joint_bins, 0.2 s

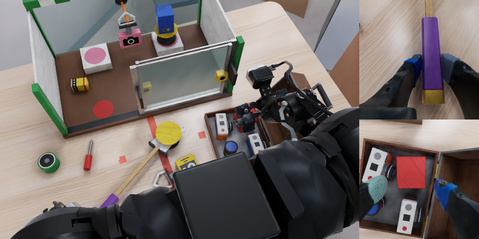R joints -13 38 -6 101 36 -9 -50, 268 -233 97, 50 3 -86, 6 -100 0, 60. L joints 10 -47 37 59 -4 -27 -40, 170 181 24, 45 -71 -54, -84 -54 0, 20. Camera -51 66 787, 45 -16 -88, -34 -94 0

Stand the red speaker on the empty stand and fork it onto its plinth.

135 125 120 111 126 133 138 166 128 128 128 128 128 128 128 20
